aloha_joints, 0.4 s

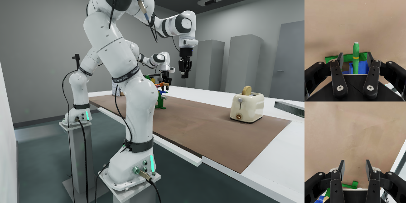R joints -25 -31 30 -129 16 101 76, 403 -311 273, 0 0 -100, -97 -25 0, 45. L joints -33 35 8 -74 -27 99 -16, 604 63 132, -25 -30 -92, 5 -95 29, 53. Camera -346 -914 327, 62 75 -22, 77 -64 0
[-0.576, 0.603, 0.147, -1.293, -0.469, 1.735, -0.273, 0.61, -0.441, -0.542, 0.520, -2.255, 0.274, 1.755, 1.319, 0.51]

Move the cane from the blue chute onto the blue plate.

[-0.585, 0.599, 0.139, -1.349, -0.476, 1.807, -0.245, 0.62, -0.441, -0.542, 0.520, -2.255, 0.274, 1.755, 1.319, 0.51]
